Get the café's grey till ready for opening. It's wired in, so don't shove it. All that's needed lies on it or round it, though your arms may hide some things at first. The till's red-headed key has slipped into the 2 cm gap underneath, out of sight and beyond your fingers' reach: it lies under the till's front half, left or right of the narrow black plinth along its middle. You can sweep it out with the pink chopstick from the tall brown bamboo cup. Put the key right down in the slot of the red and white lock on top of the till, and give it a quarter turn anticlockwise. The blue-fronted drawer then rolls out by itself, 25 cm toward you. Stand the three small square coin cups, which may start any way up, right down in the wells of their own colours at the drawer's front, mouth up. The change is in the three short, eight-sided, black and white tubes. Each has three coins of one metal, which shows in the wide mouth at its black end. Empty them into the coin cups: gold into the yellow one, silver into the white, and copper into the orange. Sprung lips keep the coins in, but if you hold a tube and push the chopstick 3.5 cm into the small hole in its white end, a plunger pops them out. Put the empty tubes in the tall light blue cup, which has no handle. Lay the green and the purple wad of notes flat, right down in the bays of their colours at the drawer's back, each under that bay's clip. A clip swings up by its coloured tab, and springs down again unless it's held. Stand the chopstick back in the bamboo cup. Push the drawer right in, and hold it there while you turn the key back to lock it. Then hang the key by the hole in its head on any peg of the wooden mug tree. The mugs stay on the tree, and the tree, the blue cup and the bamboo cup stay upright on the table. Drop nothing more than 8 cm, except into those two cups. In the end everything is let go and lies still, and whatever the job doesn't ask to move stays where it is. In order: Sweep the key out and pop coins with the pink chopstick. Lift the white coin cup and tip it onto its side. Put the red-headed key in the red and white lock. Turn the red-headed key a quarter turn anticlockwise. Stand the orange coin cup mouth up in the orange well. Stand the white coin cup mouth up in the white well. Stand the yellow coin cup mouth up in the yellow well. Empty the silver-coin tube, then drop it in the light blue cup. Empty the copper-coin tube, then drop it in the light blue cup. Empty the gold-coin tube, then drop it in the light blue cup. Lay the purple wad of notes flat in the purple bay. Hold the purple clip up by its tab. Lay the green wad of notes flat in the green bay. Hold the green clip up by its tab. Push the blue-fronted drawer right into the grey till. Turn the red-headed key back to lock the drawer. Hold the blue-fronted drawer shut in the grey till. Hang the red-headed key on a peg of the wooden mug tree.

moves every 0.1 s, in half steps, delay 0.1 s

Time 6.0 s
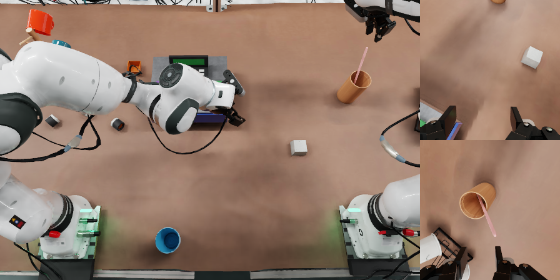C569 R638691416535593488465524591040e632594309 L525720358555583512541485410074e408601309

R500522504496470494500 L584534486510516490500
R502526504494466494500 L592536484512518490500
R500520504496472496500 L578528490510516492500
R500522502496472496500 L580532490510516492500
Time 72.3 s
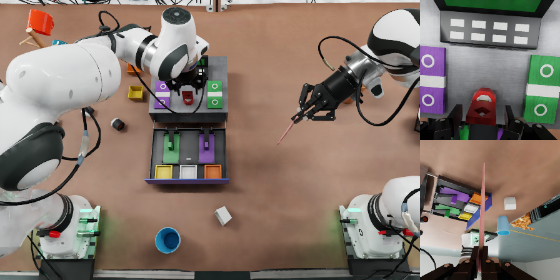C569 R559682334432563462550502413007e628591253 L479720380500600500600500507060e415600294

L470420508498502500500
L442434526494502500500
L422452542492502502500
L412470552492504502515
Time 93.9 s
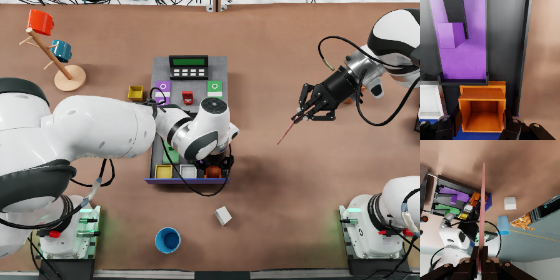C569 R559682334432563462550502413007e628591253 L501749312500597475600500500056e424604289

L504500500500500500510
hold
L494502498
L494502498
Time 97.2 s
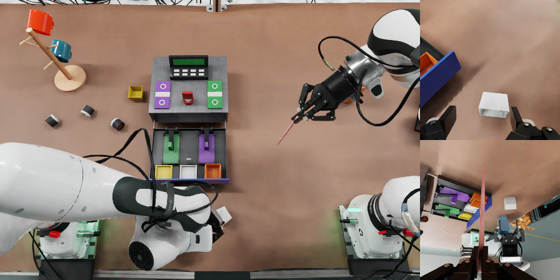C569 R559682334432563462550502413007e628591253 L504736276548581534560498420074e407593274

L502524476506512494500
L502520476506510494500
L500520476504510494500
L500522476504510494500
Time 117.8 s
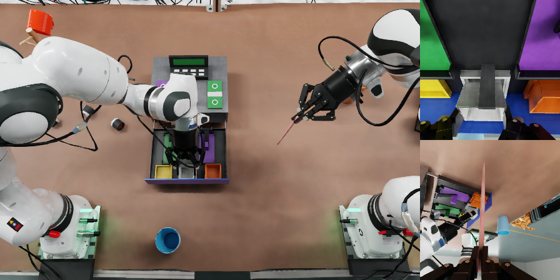C569 R559682334432563462550502413007e628591253 L477744309500572431600500499055e410605314

L506522504
L508520504
L508520504
L508520504
L508520504
L508520504
L508520504
L508520504
L508508504
L510496504
L510496504
L510496504
L510496504
L510496504
L508496504
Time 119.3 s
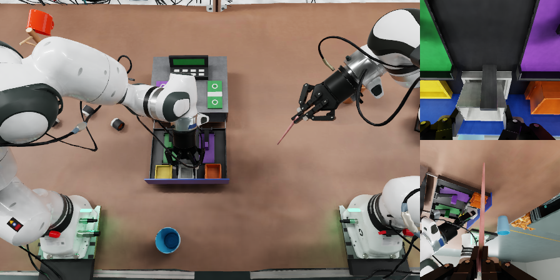C569 R559682334432563462550502413007e628591253 L477745310500573431600500499055e410605314

L506496500
L504496498
L502498498
hold
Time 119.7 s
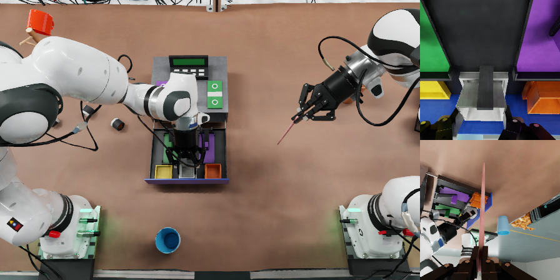C569 R559682334432563462550502413007e628591253 L478744310500573432600499500055e410606314

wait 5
L500504498
L500510498
L500510498
L502516498
L504520498
L504520500
L506516502
L504514502
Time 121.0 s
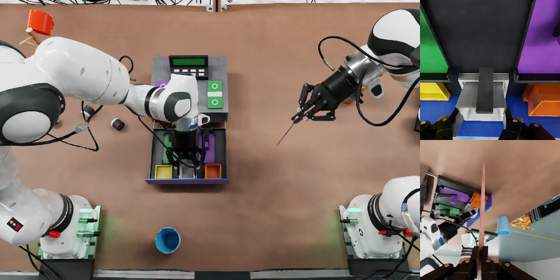C569 R559682334432563462550502413007e628591253 L478745310500572431600500500055e411606315

L504512500
L502512500
L502512500
L502510500
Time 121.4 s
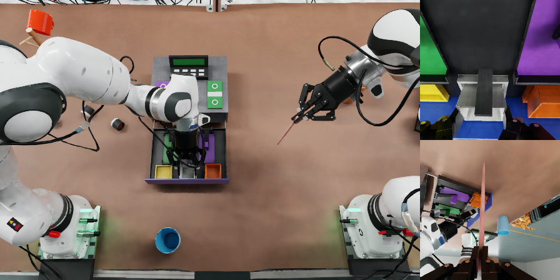C569 R559682334432563462550502413007e628591253 L478746310500572431600500500055e411607315

L502508500
hold
hold
hold
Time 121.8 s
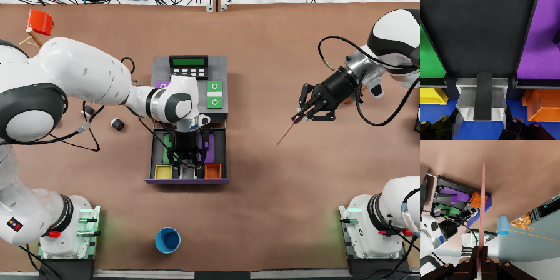C569 R559682334432563462550502413007e628591253 L478747310500573431600500500055e412607316

L500500500500500500514
L500502500500500500510
L500502500500500500510
hold
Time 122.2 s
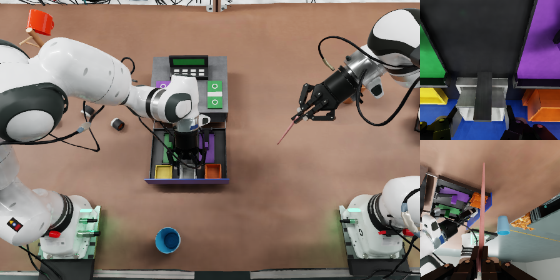C569 R559682334432563462550502413007e628591253 L478747310500573431600500500064e412607316

hold
L500496504
L500496504
L498496504
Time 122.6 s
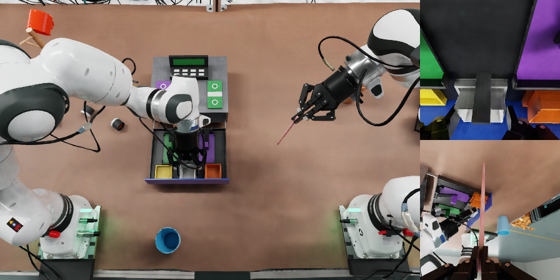C569 R559682334432563462550502413007e628591253 L478748309500573431600500500065e412607316

L498496502
L496496502
L496496502
L494458512502494500500
L494420522504488502500
L486390548508472506500
L478370566510458510500
L464372582512450512500
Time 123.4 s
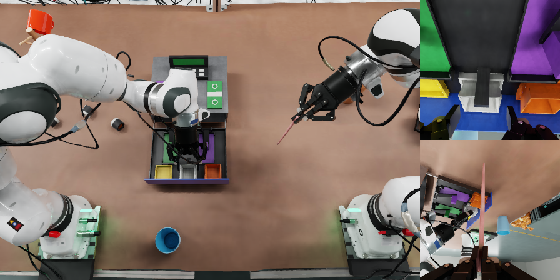C569 R559682334432563462550502413007e628591253 L479741315503575434600501506065e408604313

L452382586510446512500
L446406578508448510509
L448428566506452508509
L454442558504456508509
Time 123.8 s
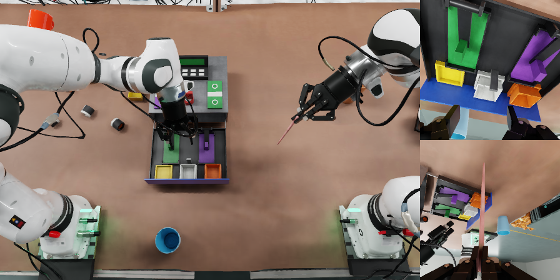C569 R559682334432563462550502413007e628591253 L473726332513580442596506529070e399596306

L470460530500468506500
L470464532500470504500
L466468540502468504500
L458466554504464506500
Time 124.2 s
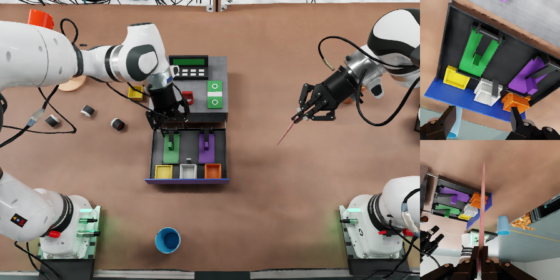C569 R559682334432563462550502413007e628591253 L468721341518583447590508543074e394594303

L464468544504470504500
L460472550506470504500
L458476554506468506500
L450480562508466506500
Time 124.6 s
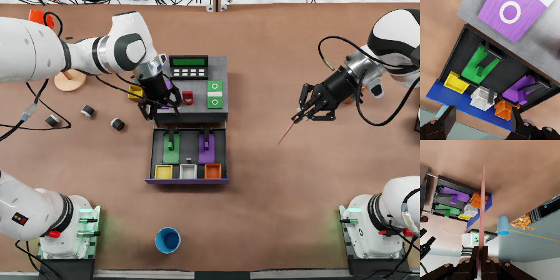C569 R559682334432563462550502413007e628591253 L462718350523584451582509556074e391593302

L458484548506472506500
L454488550506472506500
L450492556508472508500
L444494564508468510500
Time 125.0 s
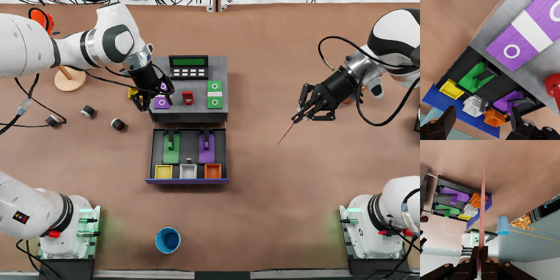C569 R559682334432563462550502413007e628591253 L457718360528586457574509567074e389592303

L452494550506474508500
L452498552506474508500
L450502556508472508500
L444508566508468510500
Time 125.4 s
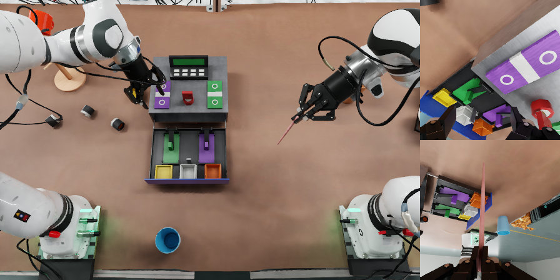C569 R559682334432563462550502413007e628591253 L450718370530588464564509576074e387592303

L452508550506474508500
L450518550506474510500
L448528552506472510500
L444538560506468510500
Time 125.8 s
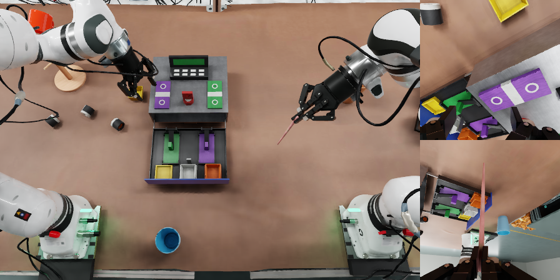C569 R559682334432563462550502413007e628591253 L442719379532591472553508585074e386593304

L454534544504474508500
L454542544504472510500
L452548546504470510500
L448554550506466510500
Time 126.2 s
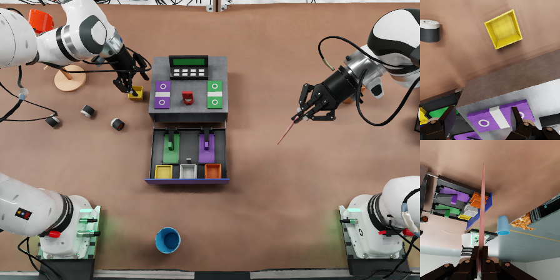C569 R559682334432563462550502413007e628591253 L435724387532593480541506591074e386594307

L444564548506464510500
L444572544506462510500
L452570536506464508500
L468552524504472504500
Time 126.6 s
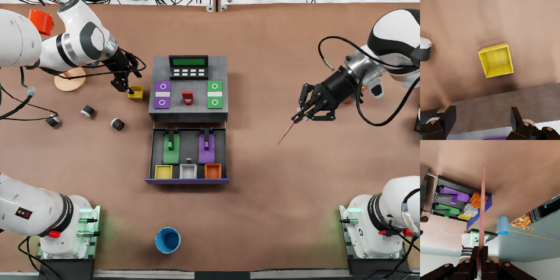C569 R559682334432563462550502413007e628591253 L427733395529595489525504597074e386596312

L478546516502474502500
L484538512502474500500
L484536510504476500500
L486534508502478500500
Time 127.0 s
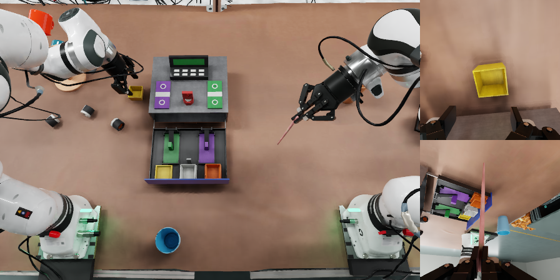C569 R559682334432563462550502413007e628591253 L423740398527596494515502599074e387598315

L486530504502480500500
L488526504502482500500
L490522504502484500500
L490520502500484500500
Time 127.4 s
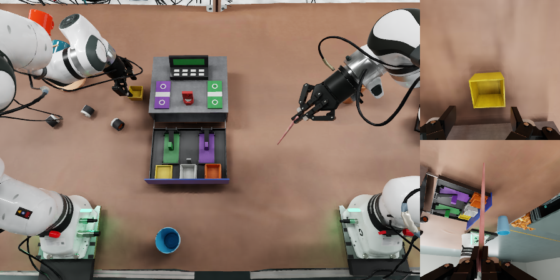C569 R559682334432563462550502413007e628591253 L421744399525597497509501600074e388599318

L492520502500484498500
L492520502502484498500
L494516500502488498500
L496510498500490498500
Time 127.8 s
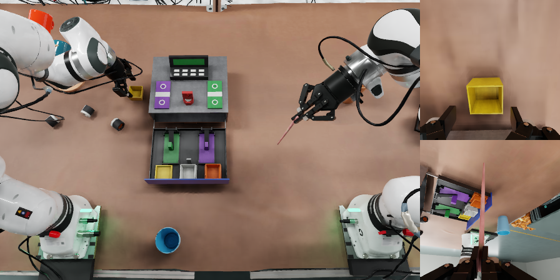C569 R559682334432563462550502413007e628591253 L419747400525597499505500600074e389600319

L498506498500492498500
L500502498500492498500
L500502498500492498500
L500502498500492498500
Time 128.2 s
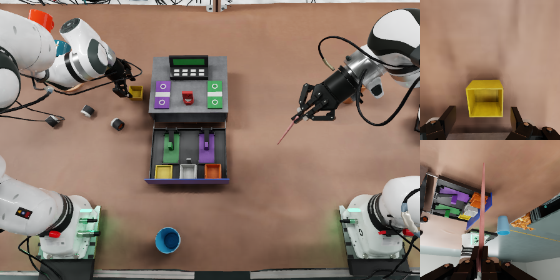C569 R559682334432563462550502413007e628591253 L419747400525597499505500600074e389601319

L500502496500494498500
L500502496
hold
hold
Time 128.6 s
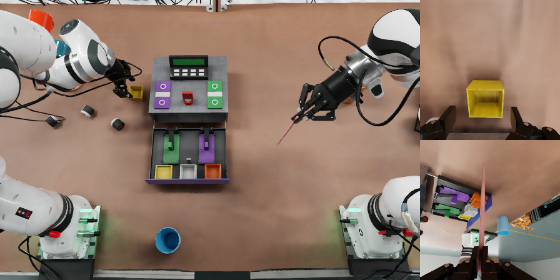C569 R559682334432563462550502413007e628591253 L419748400526597500502500600074e389601319

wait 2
L504512502
L506522502
L508528502
L510532504
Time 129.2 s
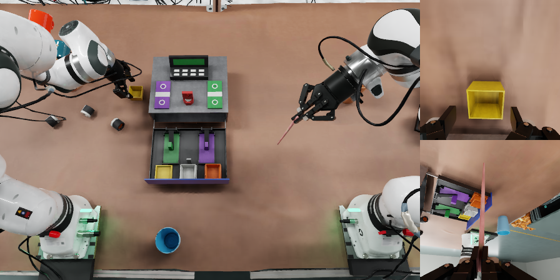C569 R559682334432563462550502413007e628591253 L419749400526597500500500600074e389601320

L512526504
L512524506
L512522508
L512522510
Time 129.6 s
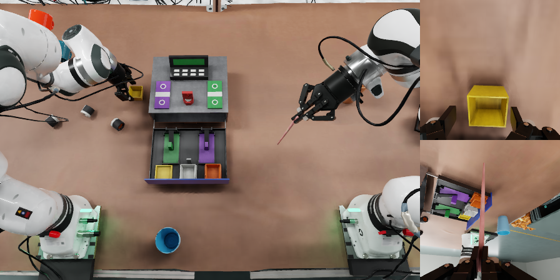C569 R559682334432563462550502413007e628591253 L419752399525597500499500600074e390602322

L512524512
L512518512
L512514514
L510508514
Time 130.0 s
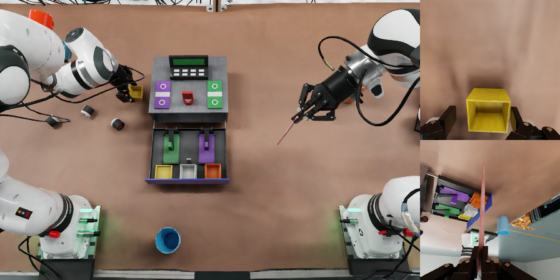C569 R559682334432563462550502413007e628591253 L419755399525597500500500600074e391604323

L510504512
L510504512
L510504510
L508504510
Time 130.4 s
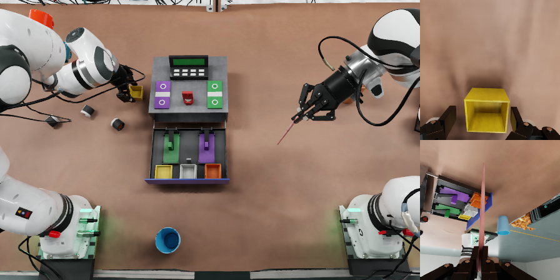C569 R559682334432563462550502413007e628591253 L420755399525597500500500600074e391604323

L504504506
L500504504
hold
hold
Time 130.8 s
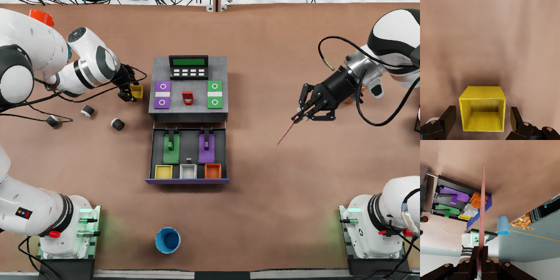C569 R559682334432563462550502413007e628591253 L421756401525597500502500600074e391605324

hold
hold
hold
L502496498
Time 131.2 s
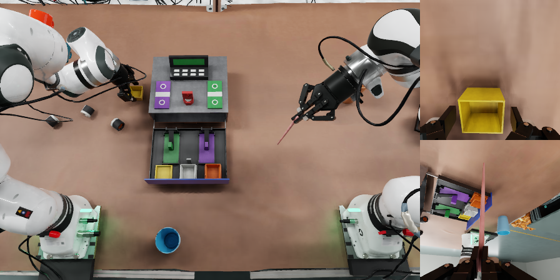C569 R559682334432563462550502413007e628591253 L420756401526597500502500600074e391605325

L502496498
L502496498
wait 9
L500498498498500500460
L500498498498500500460
L498498498500500500460
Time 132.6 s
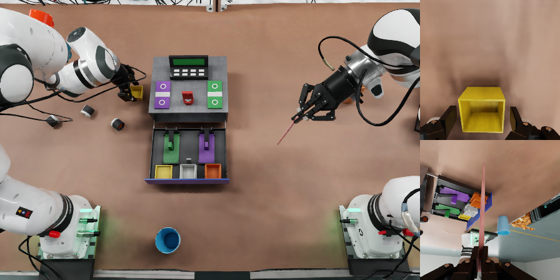C569 R559682334432563462550502413007e628591253 L421756401526597500502500600065e391605325

L498498500500500500460
L496500498500500500460
L496500498500500500460
L496500498500500500460
